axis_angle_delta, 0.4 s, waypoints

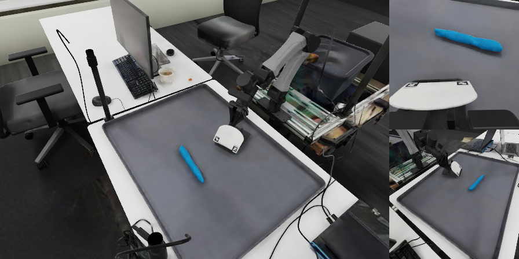R 329 39 72, 77 26 -58, 33 -94 1, 7. Camera 861 540 799, -38 -57 -73, -84 54 2

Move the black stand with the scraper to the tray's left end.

position: -1.2 15.5 0.4; rotation: -0.17 0.82 0.55 1.0; gripper: 0.0
